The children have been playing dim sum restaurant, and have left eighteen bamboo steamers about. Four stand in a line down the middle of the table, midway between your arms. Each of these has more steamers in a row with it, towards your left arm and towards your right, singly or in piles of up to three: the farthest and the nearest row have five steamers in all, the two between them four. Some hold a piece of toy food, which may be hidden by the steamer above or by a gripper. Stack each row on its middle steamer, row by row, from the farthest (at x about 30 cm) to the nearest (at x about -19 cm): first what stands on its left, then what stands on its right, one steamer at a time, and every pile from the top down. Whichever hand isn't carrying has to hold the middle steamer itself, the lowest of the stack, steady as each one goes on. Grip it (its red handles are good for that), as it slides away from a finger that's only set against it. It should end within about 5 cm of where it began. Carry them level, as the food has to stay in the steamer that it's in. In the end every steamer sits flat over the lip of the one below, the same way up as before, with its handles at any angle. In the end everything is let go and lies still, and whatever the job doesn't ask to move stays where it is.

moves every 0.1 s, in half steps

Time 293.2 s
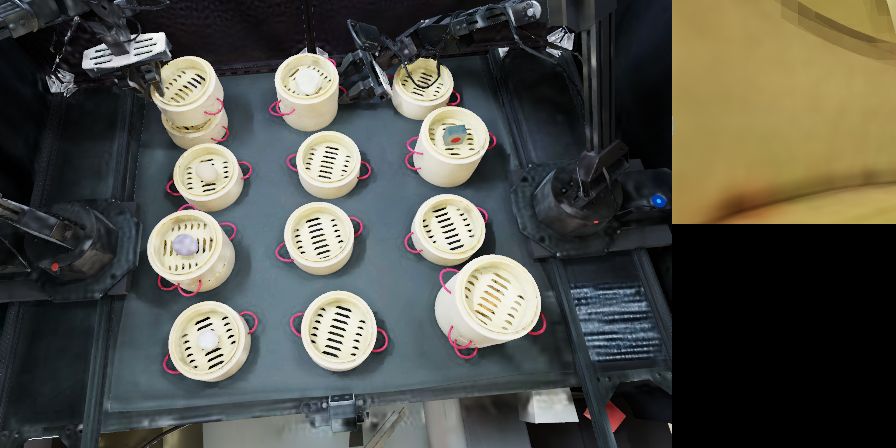C569 R500689401415548479525501403041 L412663383512599499402511483012

L607436513503508500490
L624448514500506500490
L633454514
L638460514
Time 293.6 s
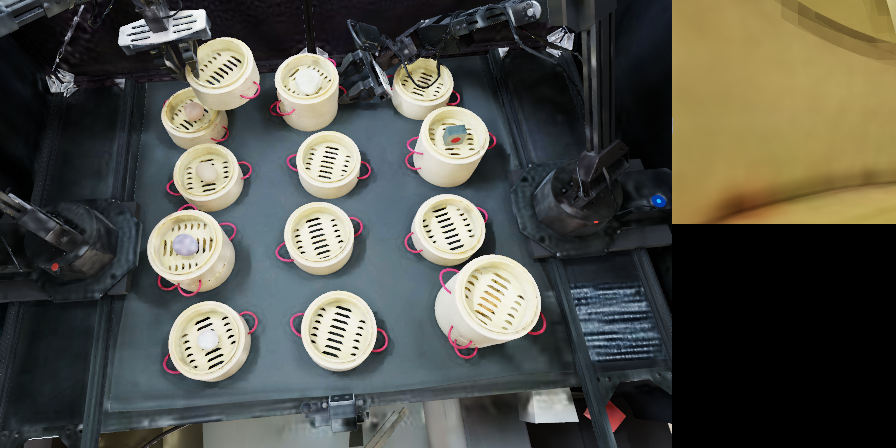C569 R500689401415548479525501403041 L434654386512599498402511485012

L638466514
L633480511503498500490
L626488512503496500490
L610502513504496496490
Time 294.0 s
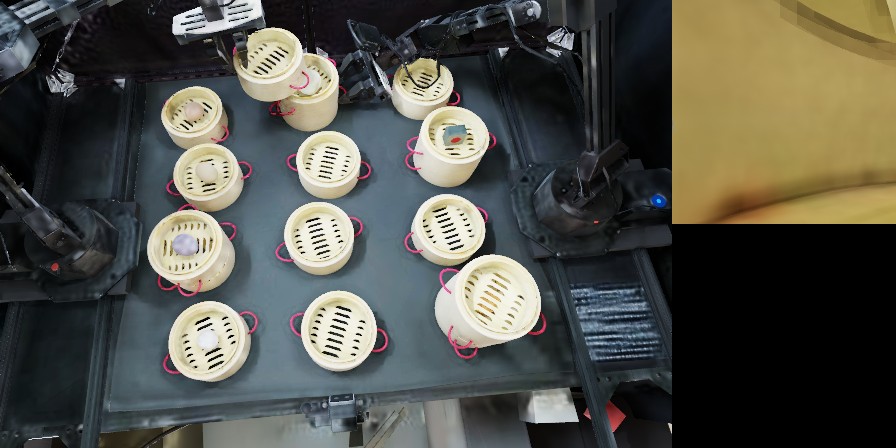C569 R500689401415548479525501403041 L456653389511599498402511484012

L596512516507496493490
L566520520509496492490
L545524521510498490490
L524512513509498492490
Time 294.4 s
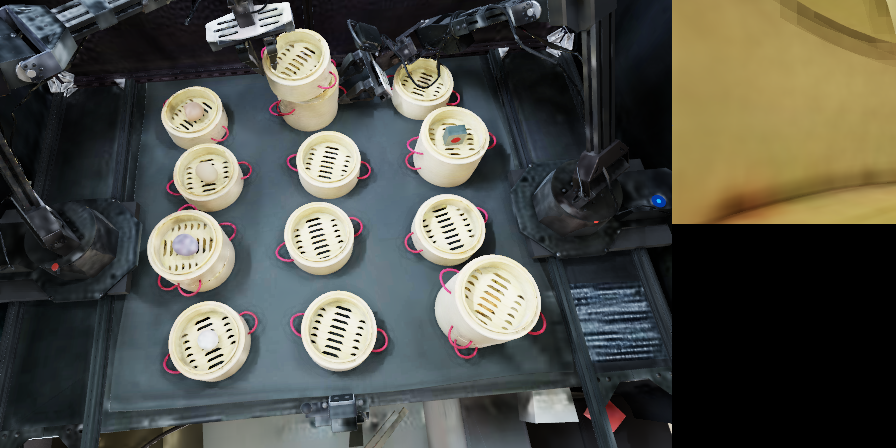C569 R500689401415548479525501403041 L467657392515599502403516483012

L511502506504500496490
L503498497
L501496496
L501494496
